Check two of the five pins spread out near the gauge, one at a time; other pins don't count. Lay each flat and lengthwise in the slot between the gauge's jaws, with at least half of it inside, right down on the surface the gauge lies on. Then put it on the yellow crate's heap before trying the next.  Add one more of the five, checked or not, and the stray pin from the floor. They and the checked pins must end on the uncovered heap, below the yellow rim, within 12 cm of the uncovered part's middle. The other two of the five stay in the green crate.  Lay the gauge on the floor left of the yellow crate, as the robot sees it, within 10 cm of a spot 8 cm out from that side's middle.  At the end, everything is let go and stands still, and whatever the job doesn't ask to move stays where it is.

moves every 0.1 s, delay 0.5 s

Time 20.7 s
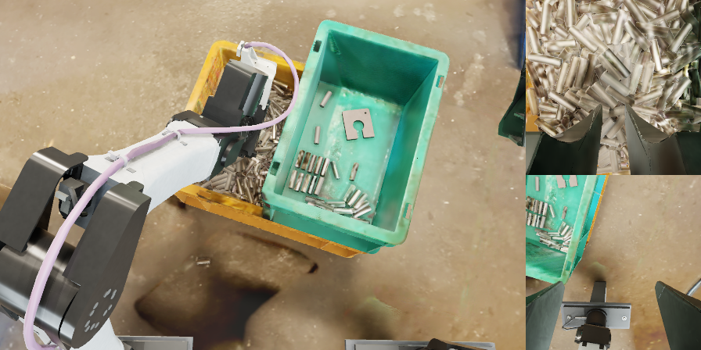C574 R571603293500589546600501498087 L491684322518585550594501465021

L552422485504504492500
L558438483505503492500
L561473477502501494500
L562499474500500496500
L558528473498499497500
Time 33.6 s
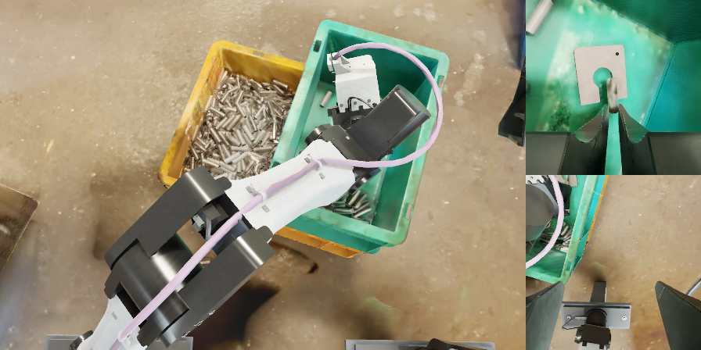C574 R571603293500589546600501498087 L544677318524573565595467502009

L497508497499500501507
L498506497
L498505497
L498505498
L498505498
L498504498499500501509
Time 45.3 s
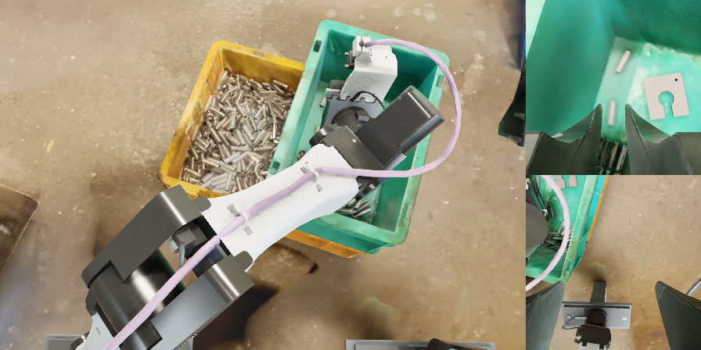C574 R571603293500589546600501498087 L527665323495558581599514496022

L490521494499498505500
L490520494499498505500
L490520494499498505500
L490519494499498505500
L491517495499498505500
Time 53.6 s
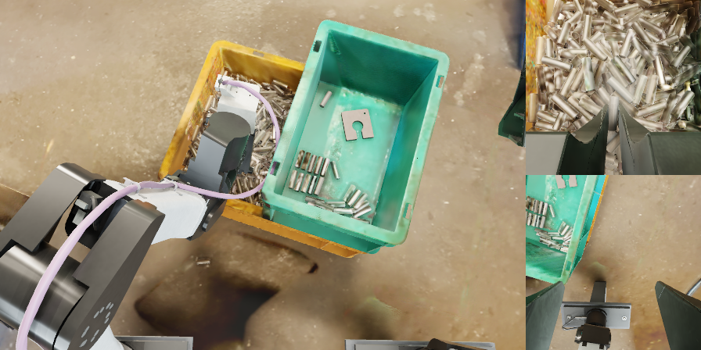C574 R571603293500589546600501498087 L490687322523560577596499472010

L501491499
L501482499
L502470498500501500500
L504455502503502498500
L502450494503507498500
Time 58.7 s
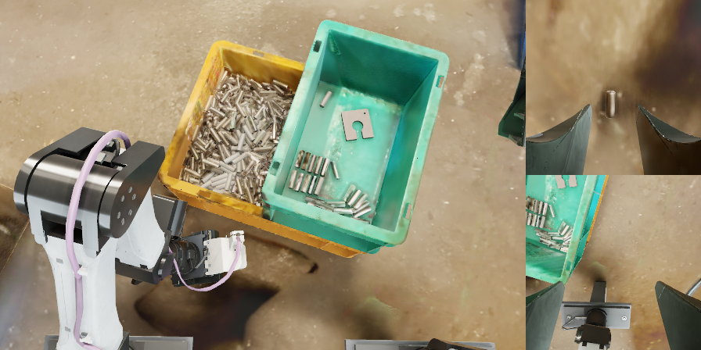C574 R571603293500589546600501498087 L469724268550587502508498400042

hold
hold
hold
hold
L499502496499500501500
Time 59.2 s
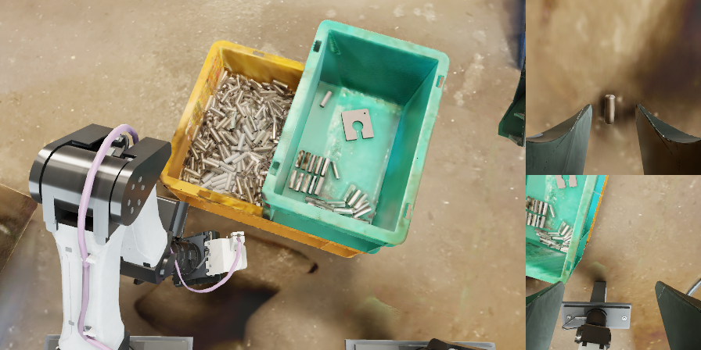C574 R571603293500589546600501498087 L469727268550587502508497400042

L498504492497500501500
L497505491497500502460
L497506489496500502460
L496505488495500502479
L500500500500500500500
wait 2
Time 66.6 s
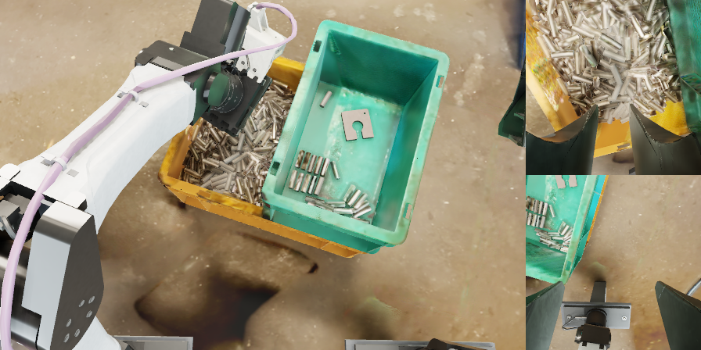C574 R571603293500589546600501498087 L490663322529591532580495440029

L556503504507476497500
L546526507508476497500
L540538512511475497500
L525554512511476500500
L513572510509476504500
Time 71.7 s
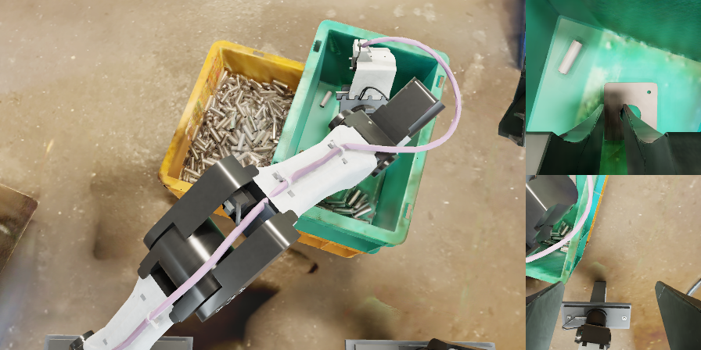C574 R571603293500589546600501498087 L538681326502571570600500497017

L480382506506516484490
L468397504504516487490
L462415500502516491490
L456438500500514493490
L452452503500513493490
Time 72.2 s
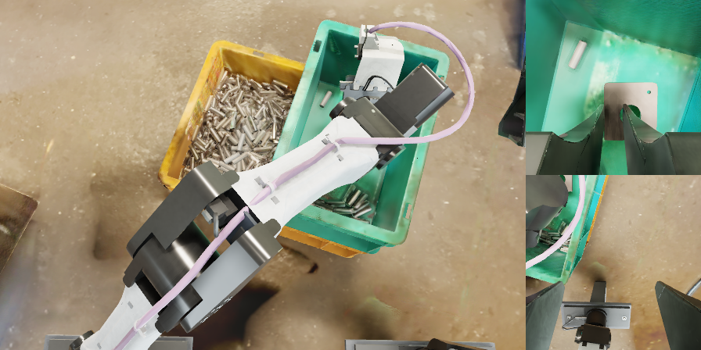C574 R571603293500589546600501498087 L538668325508573568600498491017

L441472506499512493490
L433485508498511494490
L432497510498511494490
L436502511499512493490
L440507509500513493490
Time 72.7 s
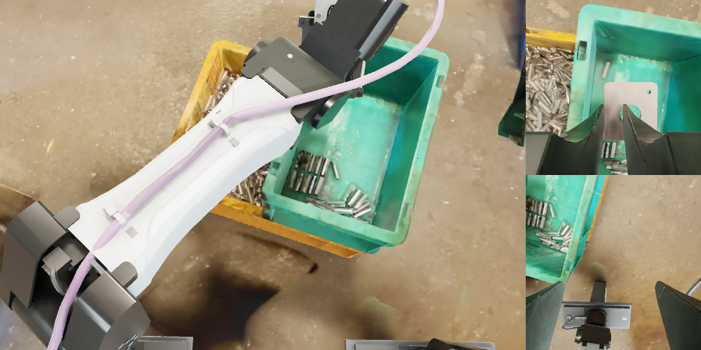C574 R571603293500589546600501498087 L523638329525570567597486478017

L443509509501513494490
L445511510502513495490
L446516512502513496490
L448528512502512498490
L449541511501511500490
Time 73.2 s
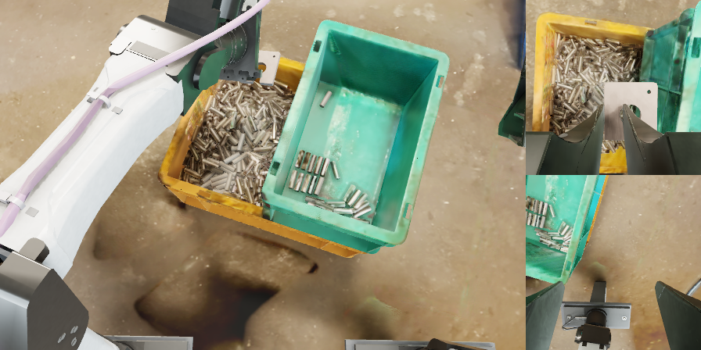C574 R571603293500589546600501498087 L492644336529575559595481477017

L453549508502509502490
L455550508504508503490
L462554505505506505490
L466558503506504506490
L473562499506503506490
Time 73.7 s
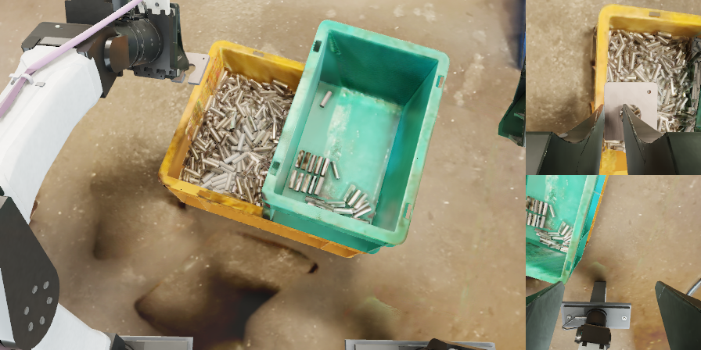C574 R571603293500589546600501498087 L465656342534576556594478473017

L476565497505501507490
L480560497504500506490
L483555497503500505490
L486544498503500504490
L488536500503500503490
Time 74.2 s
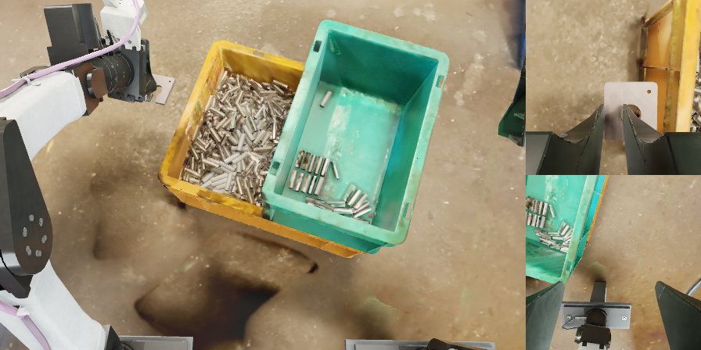C574 R571603293500589546600501498087 L447682346529575560594487469017

L491528501503500502490
L492524502
L494519502
L495515503
L495509507
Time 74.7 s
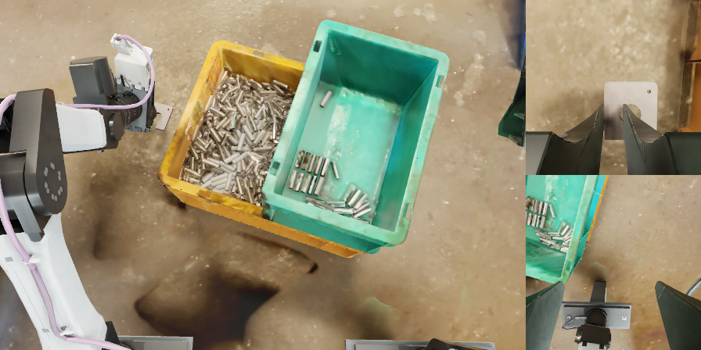C574 R571603293500589546600501498087 L441708345523574564595496470017

L495505510504501500490
L495502512504501500490
L495499514505501500490
L495497516505501500490
L495495517505501500490
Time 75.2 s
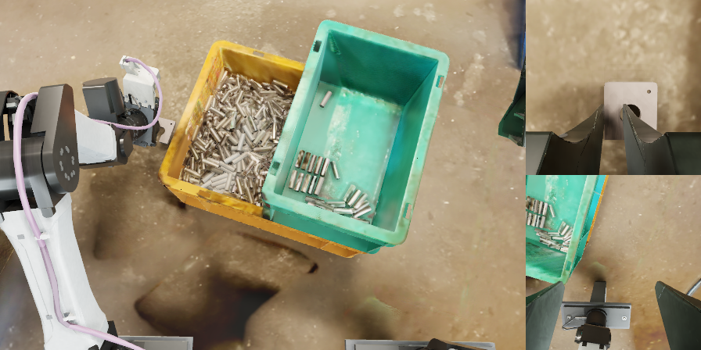C574 R571603293500589546600501498087 L440721343521575563596498471017

L495494516505501500490
L495494514504501500490
L495494513504501500490
L495494512504501499490
L496494512504501499490
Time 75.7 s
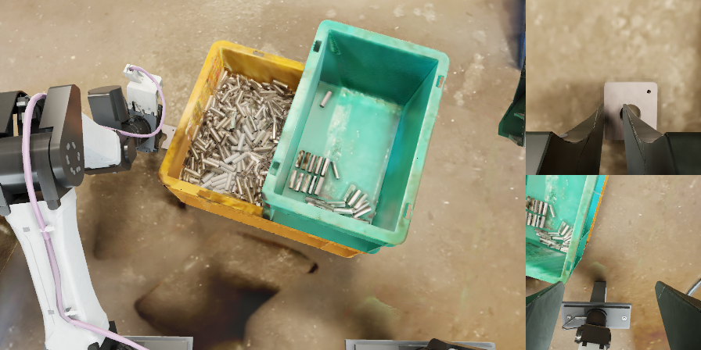C574 R571603293500589546600501498087 L440726342521575563596498471017

L496494512503501499490
L497494510503501499490
L498494507
L501495504
L502496503
L502496503
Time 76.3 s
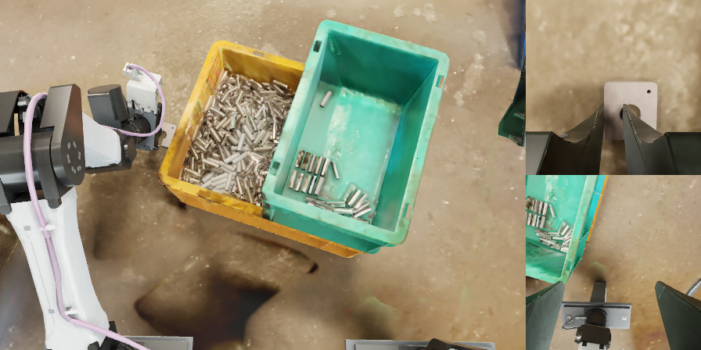C574 R571603293500589546600501498087 L440726343521574564596498471017

L501497502
L500497502
L500497501
L500497501
L500498501
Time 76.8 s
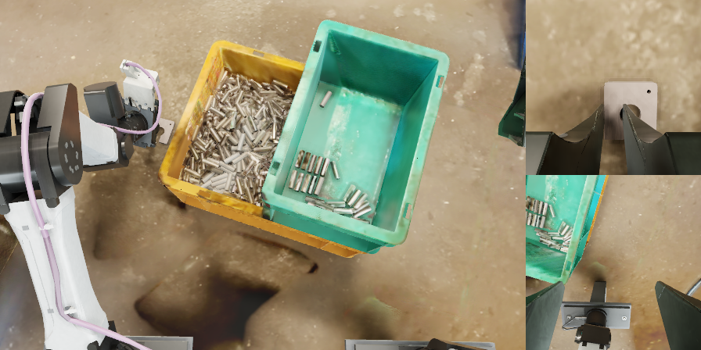C574 R571603293500589546600501498087 L439725345521573565596498470017

L500498501
L500498501
L500498501
L500498501
L500498501
L500498501
L500498501
L500498501
L500498501
L500498501500500501514
L500498501500500501512
L500498501500500501510
L500498501
L500498501
L500498501
L499489501
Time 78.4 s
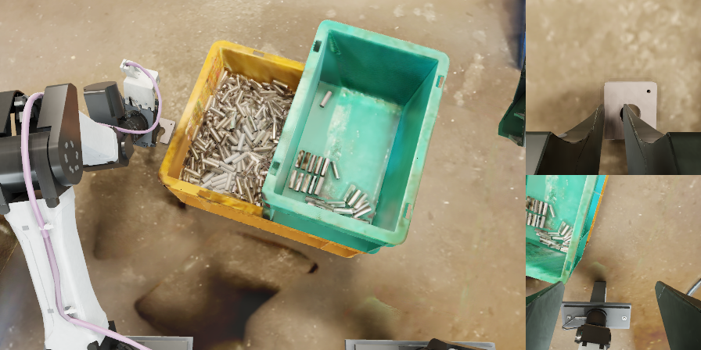C574 R571603293500589546600501498087 L439725345522573565595498470023

L499480501
L499469501
L499465498
L496459491
L493454486
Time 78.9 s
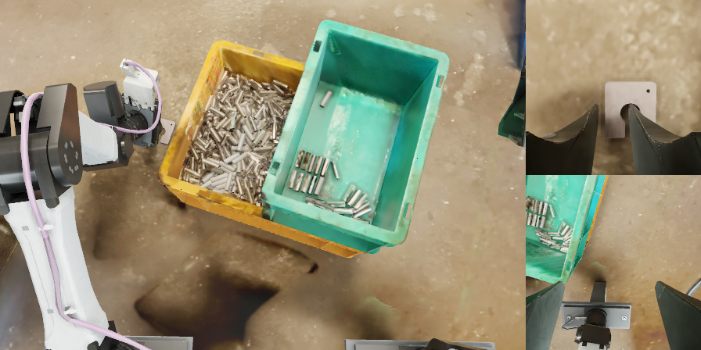C574 R571603293500589546600501498087 L439725345522573565595498470029

L488451485
L483451487
L485464488
L490477487
L497495488498502498500
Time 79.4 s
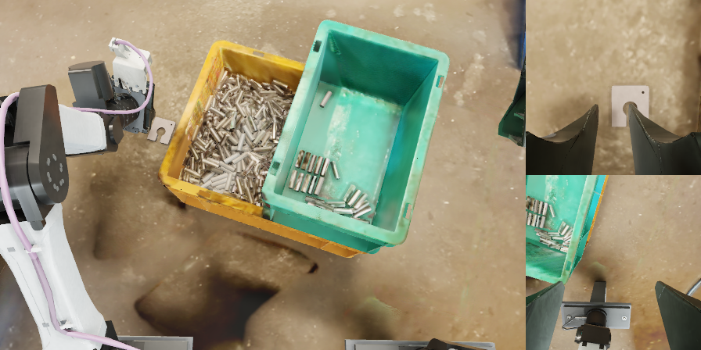C574 R571603293500589546600501498087 L438709347521572566595499470028

L500504490498502498500
L501509491498501498500
L501509490497501498500
L501510490497501498500
L501509491497501498500
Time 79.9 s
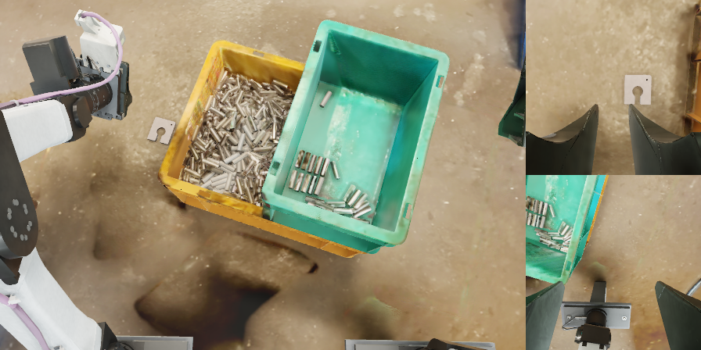C574 R571603293500589546600501498087 L433688345519572567596501471028

L501508492498500498500
L501507494
L501505496
hold
hold
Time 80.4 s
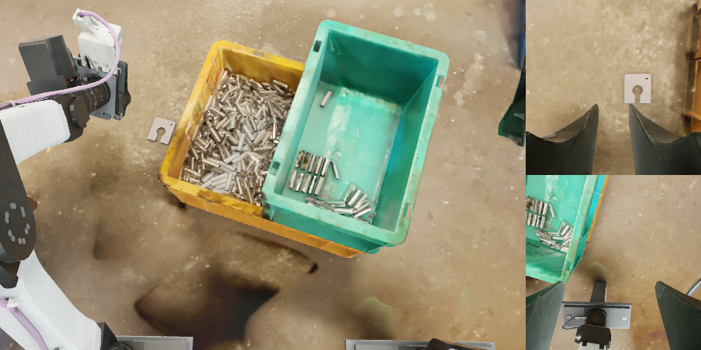C574 R571603293500589546600501498087 L433688345520572567595501470028

hold
hold
hold
hold
hold
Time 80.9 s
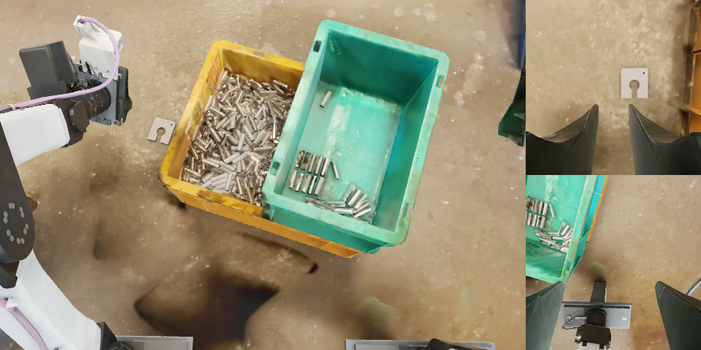C574 R571603293500589546600501498087 L433689343522572566595499470028

hold
hold
hold
hold
hold
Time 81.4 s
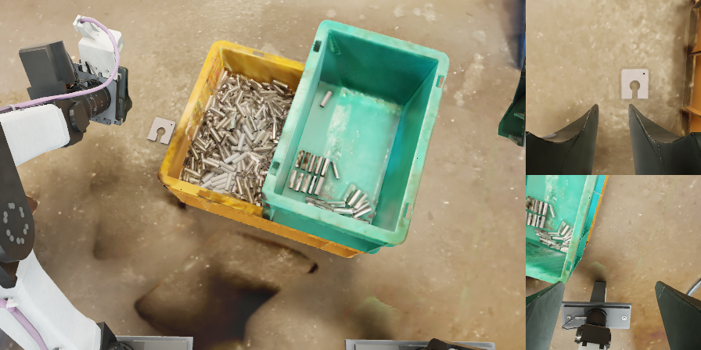C574 R571603293500589546600501498087 L433689343522572566595499470028

hold
hold
hold
hold
hold
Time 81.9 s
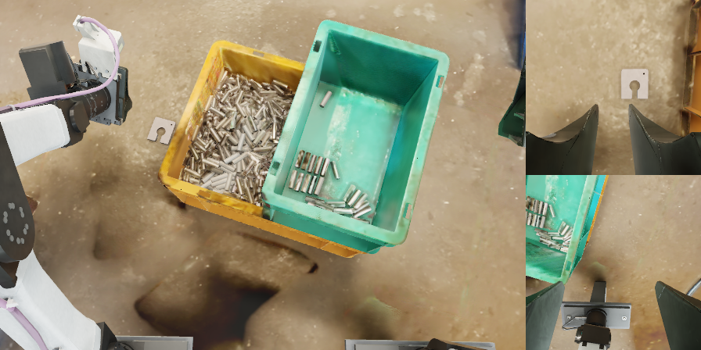C574 R571603293500589546600501498087 L433689343522572566595499470028

done
